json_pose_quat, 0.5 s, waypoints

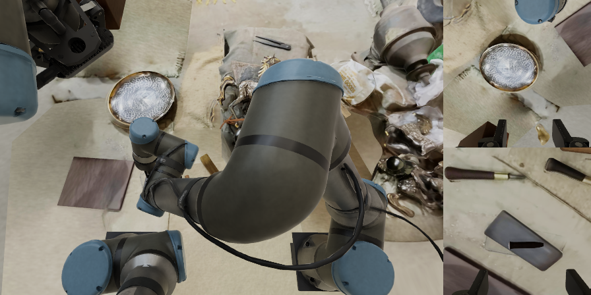R 286 293 116, -15 23 -96, -84 -55 0, 78. L 390 272 615, 37 25 -90, -70 71 -9, 48. Camera 70 4 923, 38 1 -93, 0 -100 -1
{"right": {"position": [0.286, 0.293, 0.116], "rotation": [0.065, -0.871, 0.472, 0.121], "gripper": 0.078}, "left": {"position": [0.390, 0.272, 0.615], "rotation": [0.224, -0.377, 0.898, 0.042], "gripper": 0.048}}

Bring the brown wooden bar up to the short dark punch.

{"right": {"position": [0.298, 0.273, 0.164], "rotation": [0.066, -0.871, 0.472, 0.121]}}
